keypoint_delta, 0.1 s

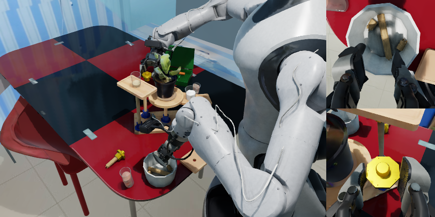R -71 628 1004, -30 35 -89, -95 -1 32, 45. L 0 738 630, -37 92 11, 56 13 82, 34. Camera 851, 0 63 78, 100 0 0

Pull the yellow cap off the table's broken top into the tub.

R500507502457501514544501485 L480497511497502496474485509
